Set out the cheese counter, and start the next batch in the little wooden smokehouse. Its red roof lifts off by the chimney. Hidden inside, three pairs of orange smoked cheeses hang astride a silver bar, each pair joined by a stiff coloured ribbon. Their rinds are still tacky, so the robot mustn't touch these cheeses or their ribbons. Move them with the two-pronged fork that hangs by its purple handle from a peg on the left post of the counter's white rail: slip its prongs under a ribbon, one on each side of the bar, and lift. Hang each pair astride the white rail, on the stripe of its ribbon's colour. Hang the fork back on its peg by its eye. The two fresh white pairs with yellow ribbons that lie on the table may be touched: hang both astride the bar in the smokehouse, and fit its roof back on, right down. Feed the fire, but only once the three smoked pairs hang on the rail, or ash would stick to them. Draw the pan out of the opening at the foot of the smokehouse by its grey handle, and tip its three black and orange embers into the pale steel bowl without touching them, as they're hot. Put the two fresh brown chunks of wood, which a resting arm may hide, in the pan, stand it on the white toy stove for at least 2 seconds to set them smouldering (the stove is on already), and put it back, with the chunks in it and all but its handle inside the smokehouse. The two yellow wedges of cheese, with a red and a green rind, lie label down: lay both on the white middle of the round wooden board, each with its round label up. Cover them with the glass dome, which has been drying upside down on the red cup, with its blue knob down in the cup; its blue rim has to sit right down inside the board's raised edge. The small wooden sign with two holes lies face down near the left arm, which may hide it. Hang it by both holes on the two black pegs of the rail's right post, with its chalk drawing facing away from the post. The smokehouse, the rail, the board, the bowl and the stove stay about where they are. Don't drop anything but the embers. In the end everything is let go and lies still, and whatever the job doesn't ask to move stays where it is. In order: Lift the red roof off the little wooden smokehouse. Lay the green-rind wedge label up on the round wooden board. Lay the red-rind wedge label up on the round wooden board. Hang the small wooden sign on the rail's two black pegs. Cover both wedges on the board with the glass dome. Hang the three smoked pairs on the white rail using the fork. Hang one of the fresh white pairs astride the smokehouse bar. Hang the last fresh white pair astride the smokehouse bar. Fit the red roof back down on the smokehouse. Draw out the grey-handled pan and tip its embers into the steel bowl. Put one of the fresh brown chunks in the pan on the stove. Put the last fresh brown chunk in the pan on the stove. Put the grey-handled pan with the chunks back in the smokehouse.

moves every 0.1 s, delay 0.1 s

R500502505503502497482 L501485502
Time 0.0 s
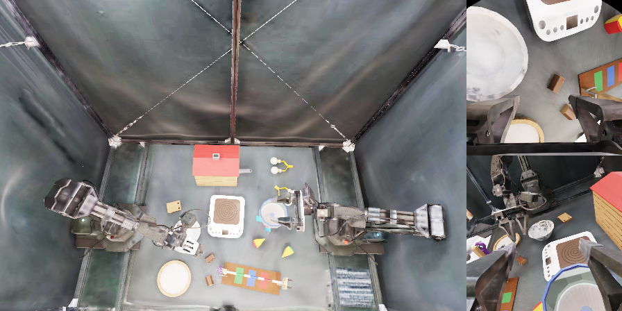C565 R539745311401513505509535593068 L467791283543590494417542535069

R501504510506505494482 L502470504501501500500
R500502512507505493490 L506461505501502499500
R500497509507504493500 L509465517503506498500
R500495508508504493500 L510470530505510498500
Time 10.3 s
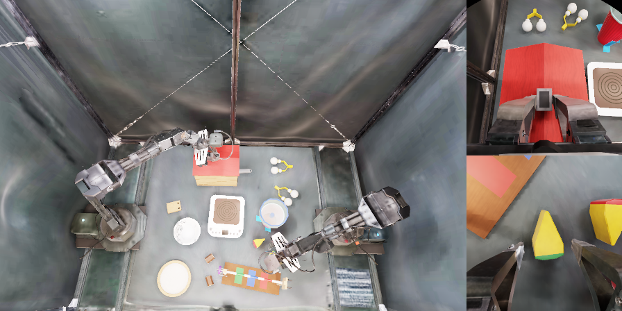C565 R547801277468595494453490588051 L487765375559581499501500600020

hold
hold
hold
hold
R500500500500500500465 L501489501
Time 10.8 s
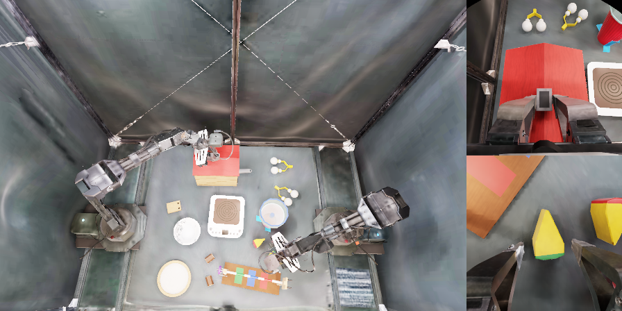C565 R547802277469595494453490588051 L487765375559581499501500600020

R501500500500500500465 L502478501
R500500500500500500478 L494468502
R500500500500500500486 L485463501
R501500500500500500486 L483465501
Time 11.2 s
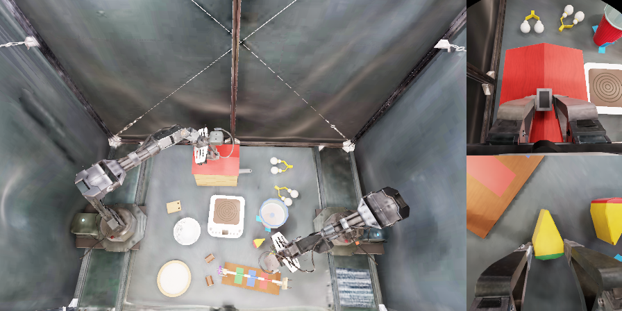C565 R547802277469595494453490588031 L487761374557582497502502600020

R501500500500500500486 L474474503502498498490
L465486502502498498490
L459493502
L457497501
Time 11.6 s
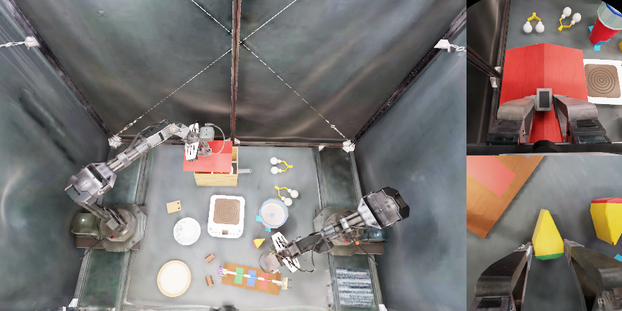C565 R547802277469595494453490588031 L477753375558581499501501600019

L457498499
L458499498
L458500499
L457501498
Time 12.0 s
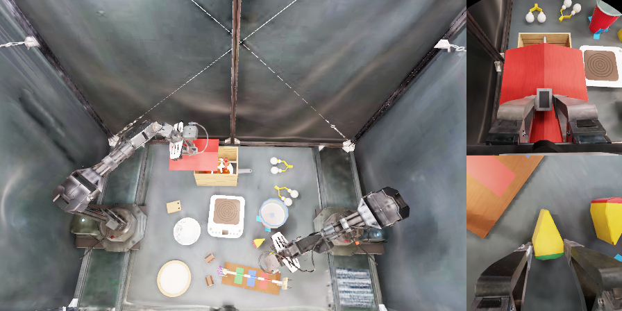C565 R547802277469595494453490588031 L464753375559581499501500600019

L458500498
L458500498
L458502498
L459502498
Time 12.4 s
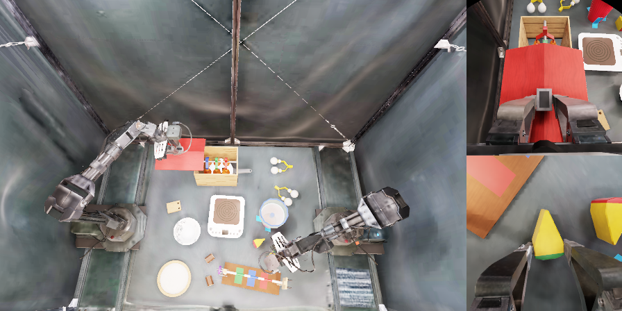C565 R547802277469595494453490588031 L450752375559581500501499600019

L460509498
L462516497
L468518497
L479527497
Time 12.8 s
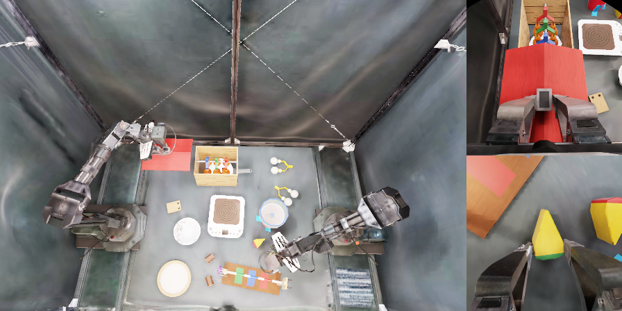C565 R547802277469595494453490588031 L434755376559581500501499600019

L488536497
L494540497
L496544498
L497546498
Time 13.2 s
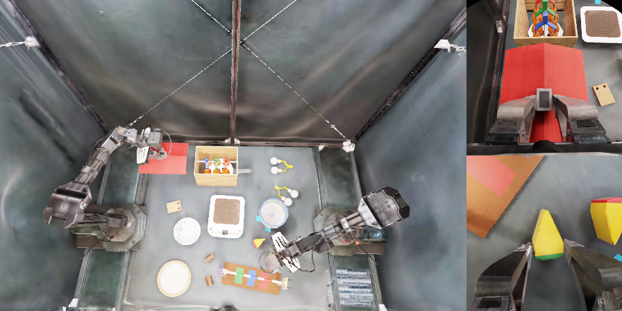C565 R547802277469595494453490588031 L430764376559581501501498600019

L498545498
L498545498
L499545497
L499541497497499500490
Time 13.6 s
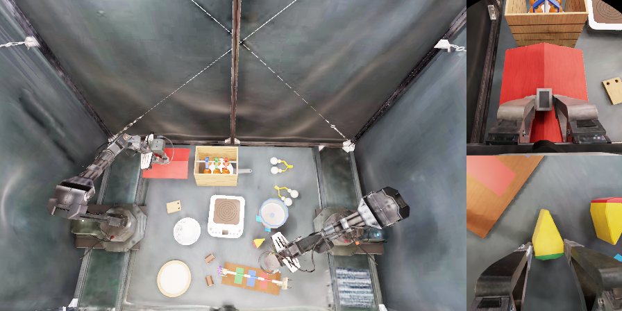C565 R547802277469595494453490588031 L430778376559580501501498600019

L498531496497499500490
L498526496497499500490
L498524495
L498523495
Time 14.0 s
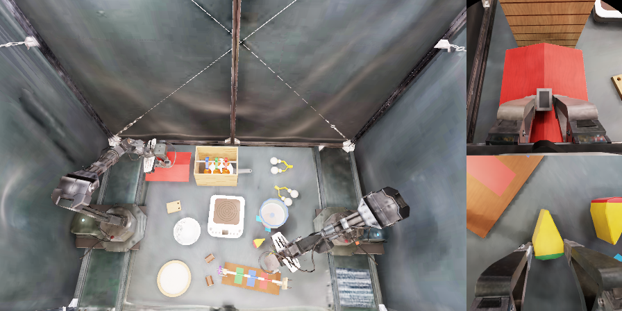C565 R547802277469595494453490588031 L430789376560580501501498600019

L498520495
L498517495
L498513494
L498512494
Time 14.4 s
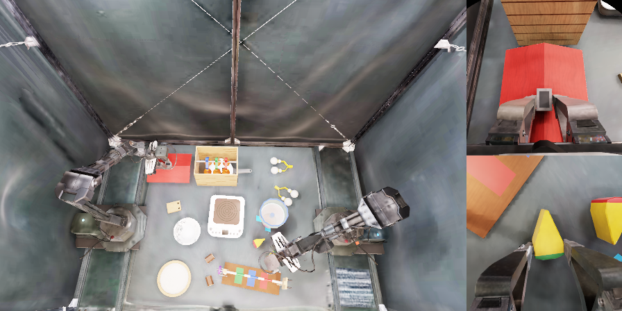C565 R547802277469595494453490588031 L430794377560580501501498600019

L497513494
L497514494
L498514494
L498511494
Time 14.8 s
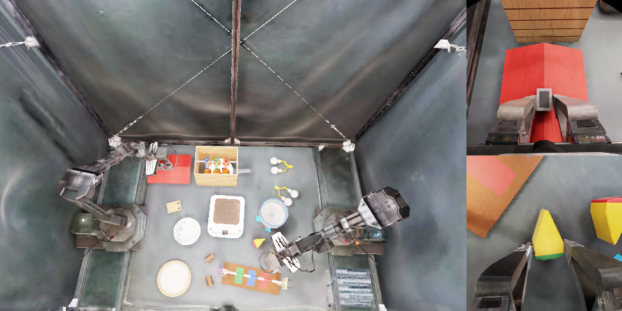C565 R547802277469595494453490588031 L430797377560580501501498600019

L498508494
L498506494
L498505494
L498505494
L498505494
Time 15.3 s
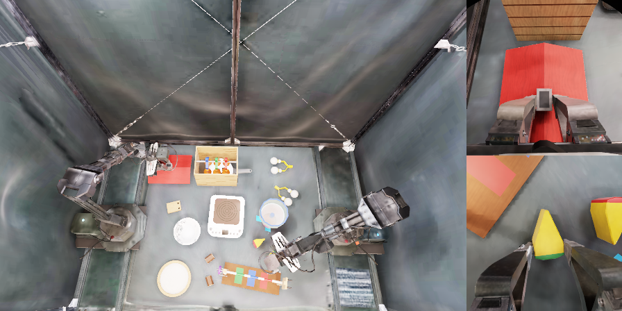C565 R547802277469595494453490588031 L430798377560580501501498600019

L498504495
L498503497
L499501498
hold
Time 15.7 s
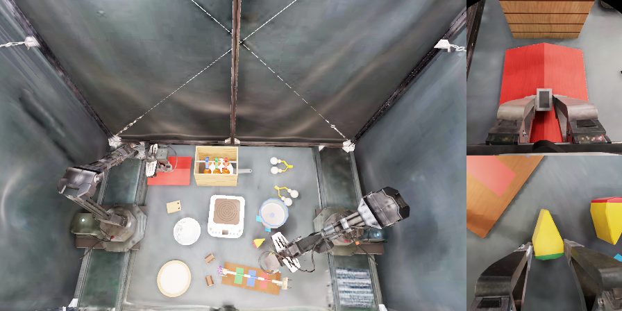C565 R547802277469595494453490588031 L430799375559581500500500600019

hold
L500500500500500500532
L500500500500500500532
L500500500500500500523
L500500500500500500505
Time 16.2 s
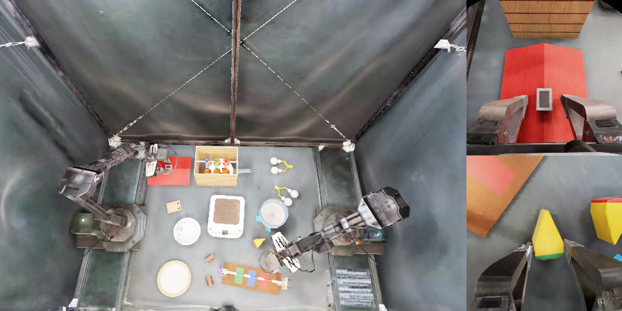C565 R547802277469595494453490588031 L429799375559581500500500600047

hold
hold
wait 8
R502479501501500501490 L497482499500500500520
R504458502 L494463498499501500520
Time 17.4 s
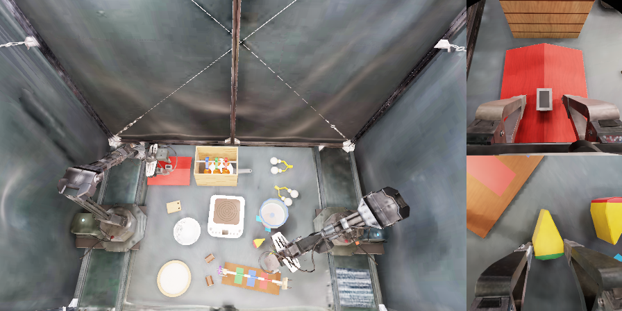C565 R548801278469595494453490588031 L429799375559581499500501600053

R499446505506500507490 L505450489497504495511
R491443507510500513490 L516448480495507490500
R488448508514500516490 L526451471492510487500
R485452509516500517490 L532452467490511485500
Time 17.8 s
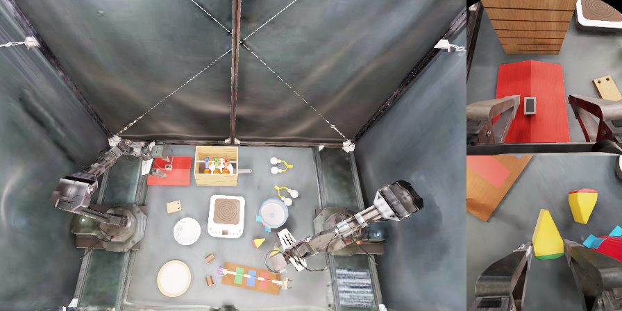C565 R550787280463593503455479587031 L431785369564576490506508600068

R482454510517500517490 L537454465490511484500
R481455511517500517490 L539456463490512484500
R479458509514500516490 L537462468492510486500
R478461507512500515490 L533468472493509487500
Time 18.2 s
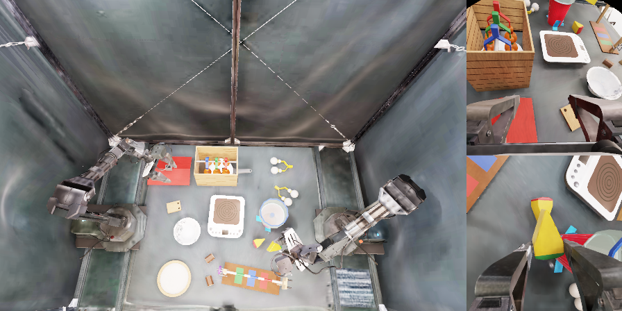C565 R546774284448583522461454580031 L442771356574561472520520596068

R477464507511500513490 L531471476494508488500
R475465507511500513490 L531472476494508489500
R473465507510500513490 L532473475493508489500
R473467507510501512490 L532474475493508488500
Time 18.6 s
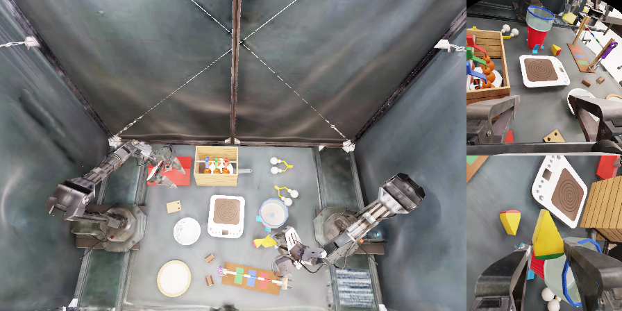C565 R540764287437571533468438572031 L452763346578547459532525591068

R470467507511501512490 L532475475493508488500
R467466508511501512490 L532477475493508488500
R465466510511501512490 L532477474494508488500
R463465512511502513490 L532477473494508488500
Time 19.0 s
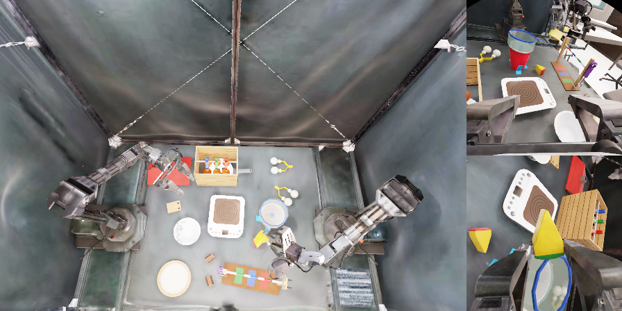C565 R532756289429558540475426562031 L462756337579533449543529585068

R462465512511501513490 L531477473494508488500
R462466510511501513490 L531476473494508488500
R463467510510501513490 L530476472494508488500
R464468509511501513490 L529476471494509487500
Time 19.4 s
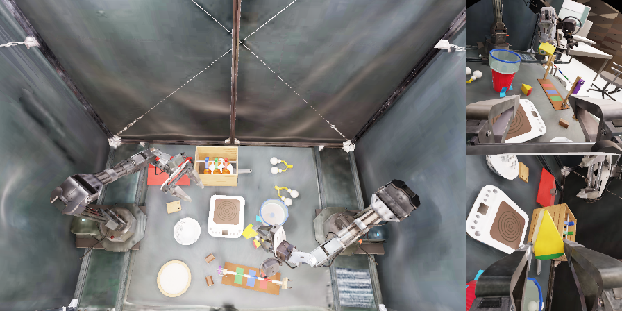C565 R521747293423543547484415551031 L471749327578518440554530579068

R465469509511501513490 L528476470494508487500
R468472507510500512490 L527476470494508487500
R472475505510500512490 L525477470494508488500
R476478505509500511490 L522479472495508489500
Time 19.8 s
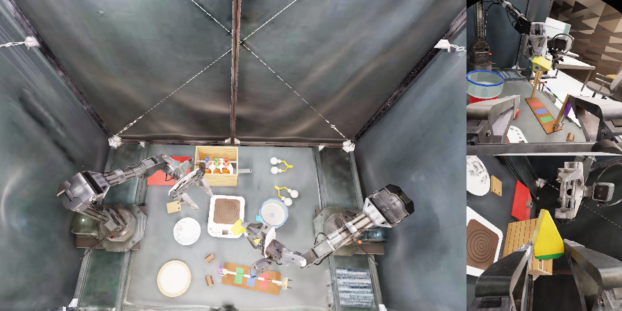C565 R511741295418527551494408539031 L480743317573502432565528571068

R481481504507501510490 L517482479496506491500
R486484502505501509490 L515486482498504493500
R489487501505500509490 L513489485499503495500
R490488501504500508490 L513490486499502496500
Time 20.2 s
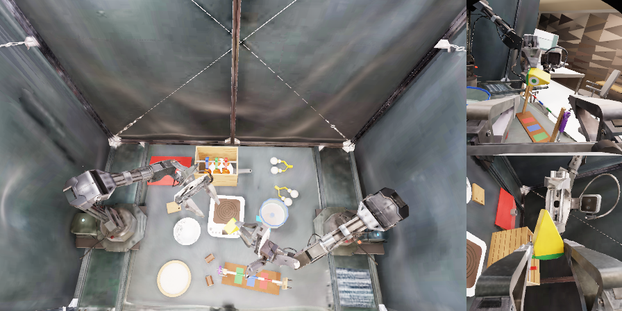C565 R506738295416516552501405531031 L485739310569493428571526565068

R492491502504501507490 L511491487500502497500
R493492502504501506490 L510492489500502497500
R494493503503501505490 L509492491500501497500
R494492503503501505490 L508492491500501497500
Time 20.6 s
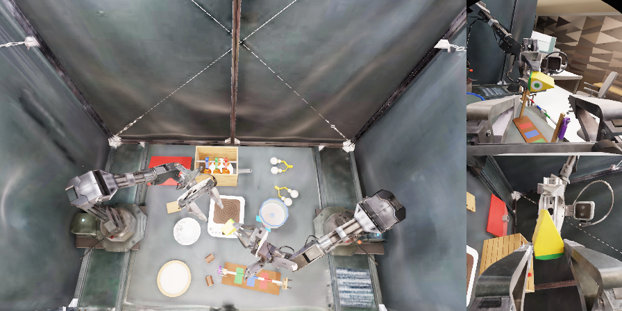C565 R504738294415509551506404527031 L488738307568491427572526564068

R495493503503501505490 L508492490501502497500
R495493503503501505490 L508493490501502497500
R496494504502501504490 L506493493501501497500
R497494505501501503490 L504494495
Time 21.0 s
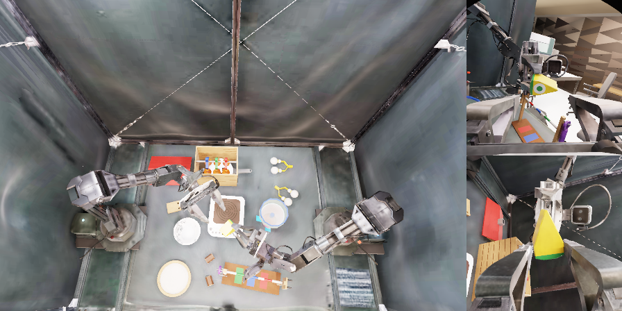C565 R503737293414505551509403524031 L490737305567490427573526564068

R498494505 L503494497
R499495506 L502494497
R499495505 L502494496
R499496505 L502494497
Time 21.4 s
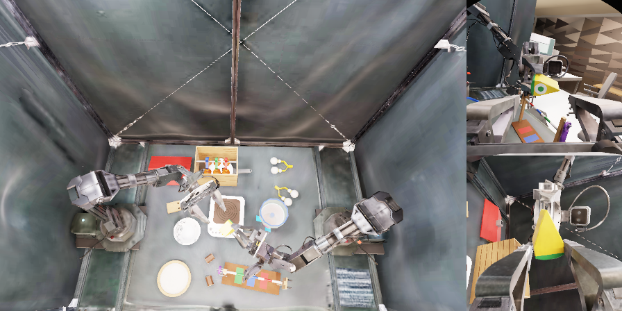C565 R502737294414504551510403524031 L490737304568489427573525564068

R499497502 L502495497
R499498501 L501497498
L500498499
R499498500
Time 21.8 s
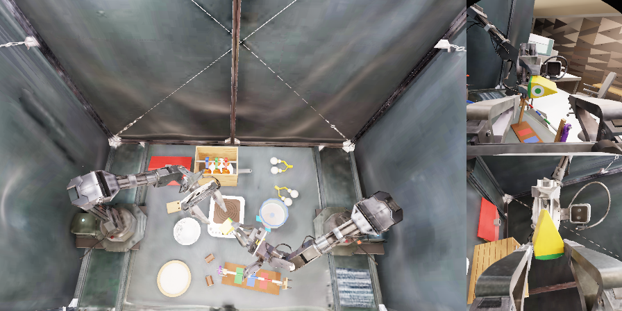C565 R502736295414503551511403523031 L491736304567489427574524563068

hold
L505500494504497497500
L509500488508493494500
L506500489506495495500
L505501488503497498500
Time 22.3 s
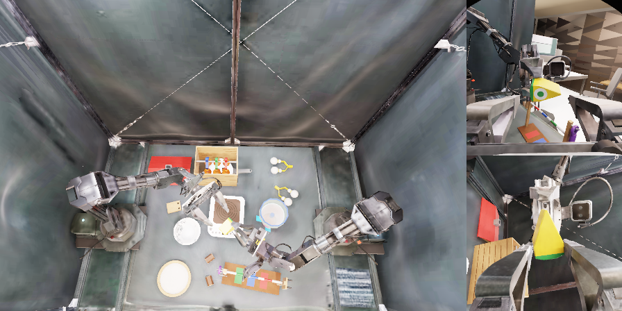C565 R502736295414503551511403523031 L493735302570489429572516568068

L505501490
L505501491501498500500
L504500491
L503500493
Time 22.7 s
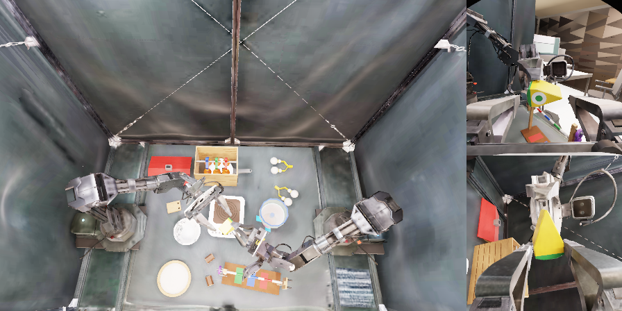C565 R502736295414503551511403523031 L496735298571490431570514570068

L504499493
L504499494
L505499494
L505499495
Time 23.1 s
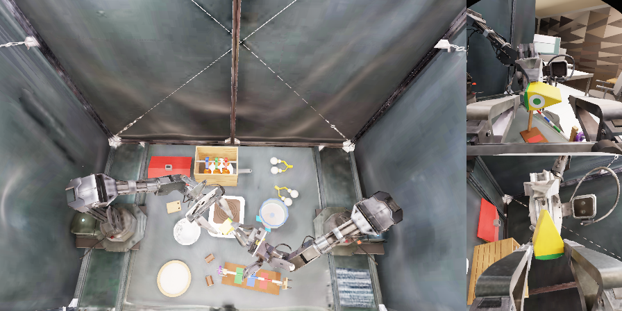C565 R502736295414503551511403523031 L497735296572490431570514570068

L503501497
L501502499
hold
L501502500
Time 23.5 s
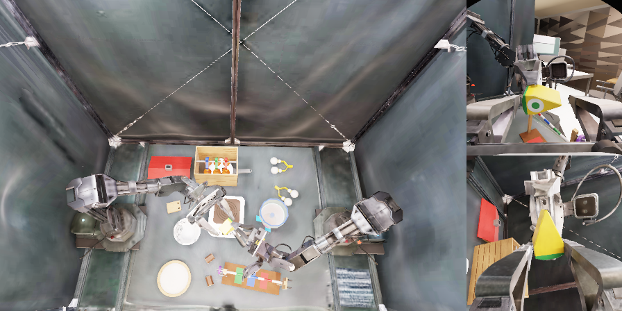C565 R502736294414503551511403523031 L498735295571490431570513570068

L501502500
hold
hold
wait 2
L500500501500500500469
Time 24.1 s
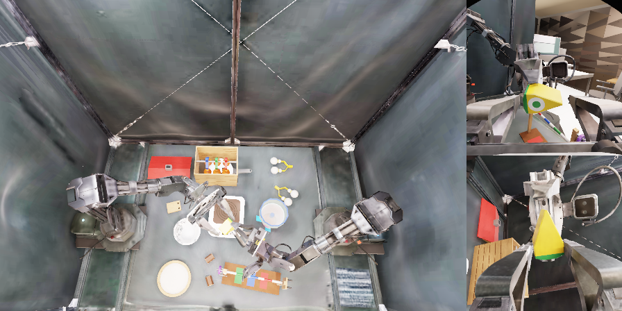C565 R502736294414503551511403523031 L498735295572490431570514570068

L500501501500500500469
L500500500500500500481
L499500500500500500486
L499500500500500500487
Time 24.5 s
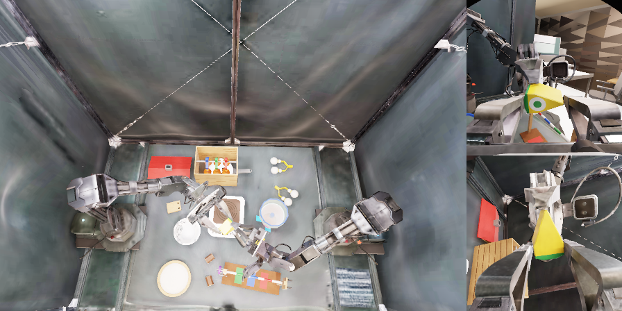C565 R502736294414503551511403523031 L499735295572490431570514570051

L499500500500500500487
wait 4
R501500500500500500525
R501500500500500500525
R500500500500500500518
hold
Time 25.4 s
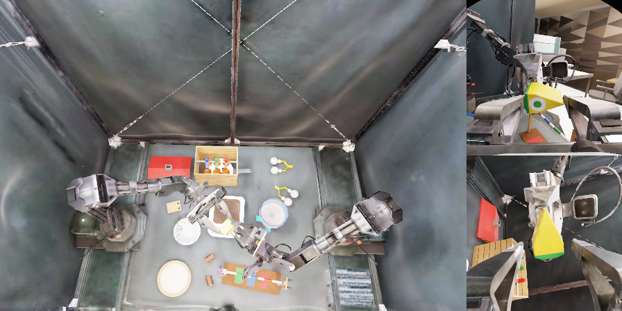C565 R502736294414503551511403523053 L498735295572490431570513570051

hold
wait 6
R512503493498501498500 L487505506502500502490
R524505487497501496500 L475510512505500505490
R522503487498500497500 L479508513504500504490
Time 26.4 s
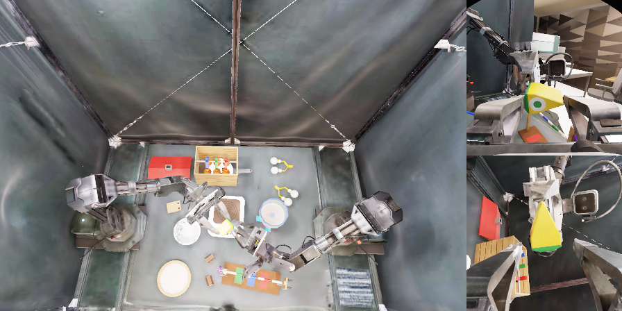C565 R504737294415505553510404525055 L496736295571492430570513570051

R518510490495501492500 L482513502507499508490
R516518497492503486500 L481521488511500513490
R515523497489503482500 L479526480515500515490
R512521495486503483500 L479528477516501516490
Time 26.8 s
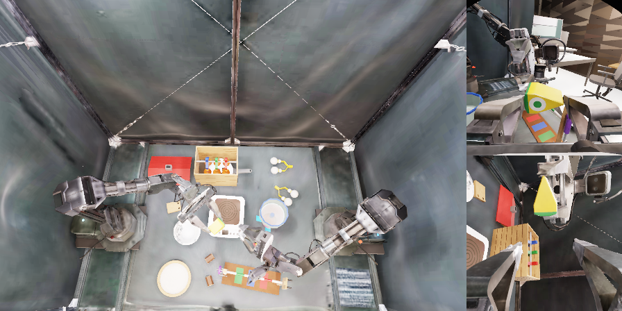C565 R510742292418519555499405531055 L489741296572507431568513572051

R510521495486503484500 L480529475517501517490
R510520495486503484500 L480529476517501517490
R509519496486504483500 L480529478517501516490
R509520498486505483500 L480529479517501516490
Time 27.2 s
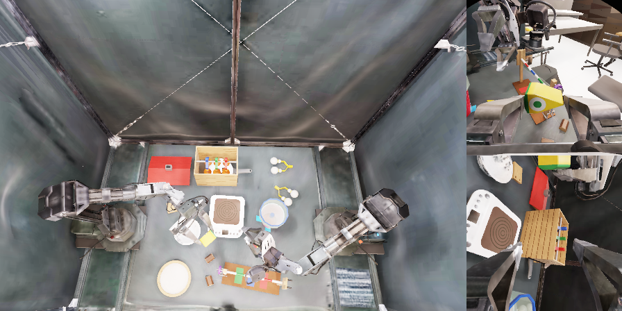C565 R514750290428544553481413546055 L481750287566535434567513574051

R508520498485505484500 L480529479517500516490
R508521498486504483500 L480529479518501515490
R508522497486504483500 L480529479518501515490
R508524497486504483500 L481528480518501515490
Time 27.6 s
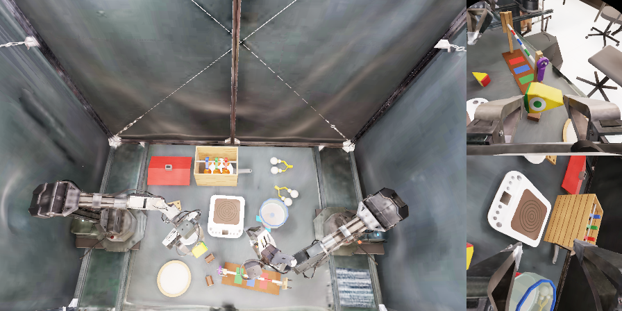C565 R517756290441564549469426559055 L474759280558557441565512575051

R508526496486504482500 L482527481519501514490
R508525496487504482500 L485524481519502513490
R509525496487504482500 L487523481518502512490
R509524496487504483500 L487523480518502513490
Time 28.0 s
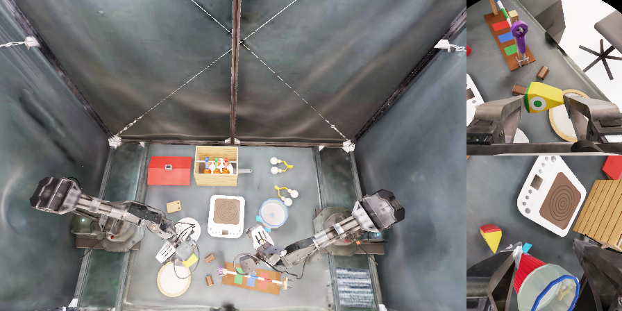C565 R521765290462584539458447573055 L463771271541581457562510578051

R508524496486504483500 L486524479518502513490
R508524496486504482500 L487523479518503513490
R508524496486504482500 L487523478518503513490
R509524496486504482500 L486523478517502514490
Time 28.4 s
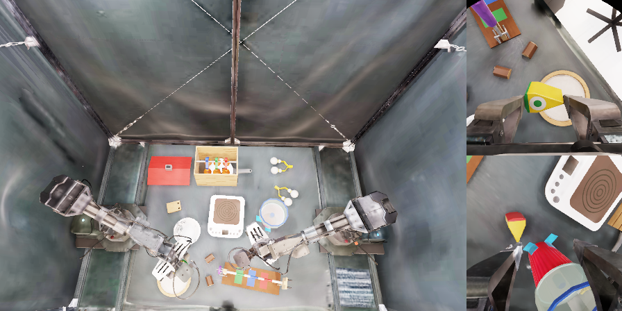C565 R524774290484595526453469583055 L456780264523594475562506578051

R508523496487503484500 L487522479516502513490
R507520495489503486500 L490520481514502511490
R505517495491502489500 L493517485511501508490
R503510496494500493500 L499510490506500504490
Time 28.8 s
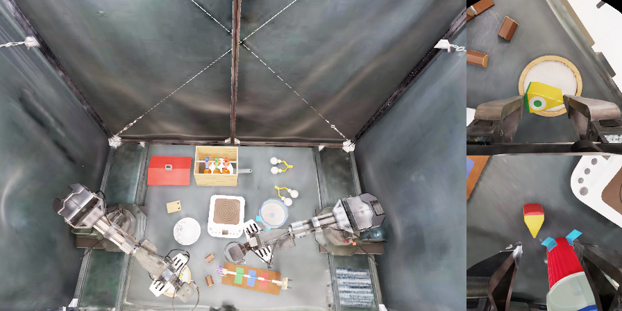C565 R527781290504599514454490588055 L449788257506600493563502578051

R501510497496499496500 L503509493503500501490
R500510497497499498500 L504510494502500500490
R500511497497499499500 L504511494502500500490
R501510498497499499500 L504510494
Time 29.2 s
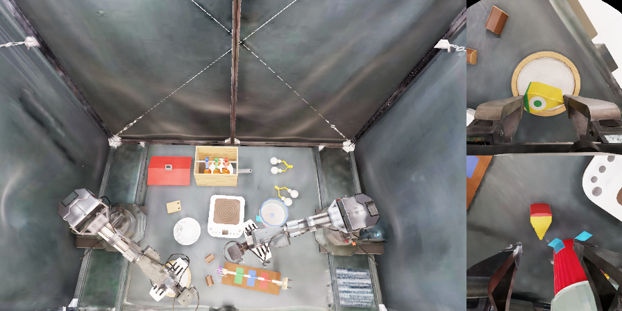C565 R528784289509599510455495589055 L447791256501600498563501578051

R502510499498499498500 L505509495501500499490
R505511499498499497500 L505509495501500499490
R505512499498499497500 L504509495501500499490
R505512499498499497500 L503510496502501499490
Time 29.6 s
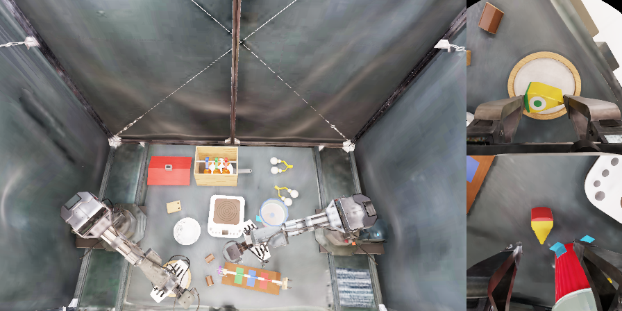C565 R528786289510599508455497589055 L447794255500600499563501578051

R504509499 L504507496
R504506499 L505504497
R504505499 L505502497
R504505499 L505501497
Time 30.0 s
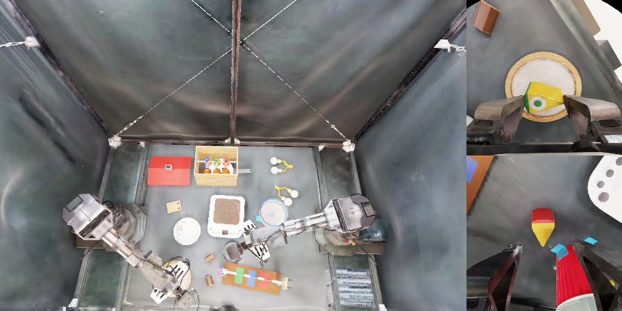C565 R528788289511599507455499590055 L447796255499600500563500577051

R503503499 L505501497
R502502499 L505501497
L504500497
L503500498
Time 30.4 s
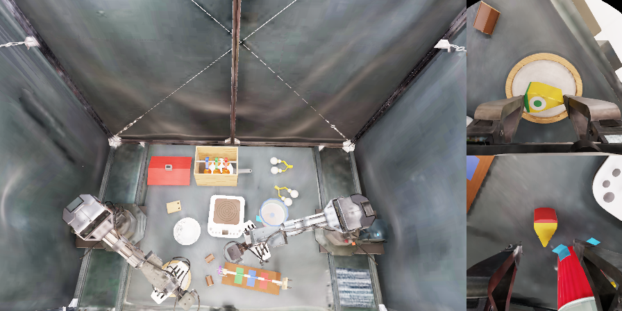C565 R529789289512599506455500589055 L447797255500600501563499577051

L502500498
hold
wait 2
R500510500500500501495 L501507500
R501518500500500501495 L502512500
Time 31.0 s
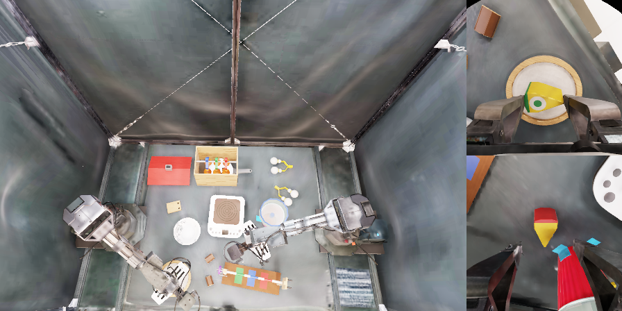C565 R529789289512599506454500589054 L448797254501600500564499577051

R501517500 L500513500
R501515501 L498512502
R501514501 L497511504
R501513501 L496510505
